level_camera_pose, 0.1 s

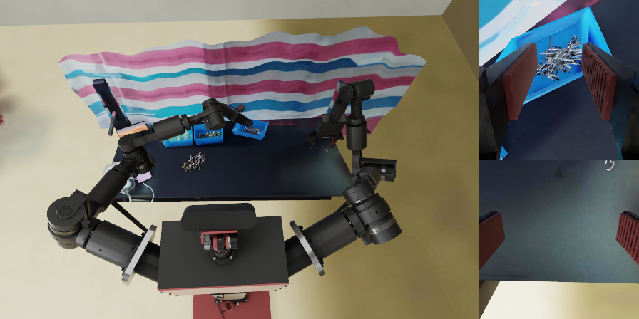R 373 1145 652, 1 100 -1, 100 0 5, 86. L 45 1153 793, 41 83 37, 76 -9 -64, 37. Camera 1288, 1 89 45, 100 -1 0
R593786413501600499600500505086 L511788448541583537576491436037

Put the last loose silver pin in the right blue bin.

done
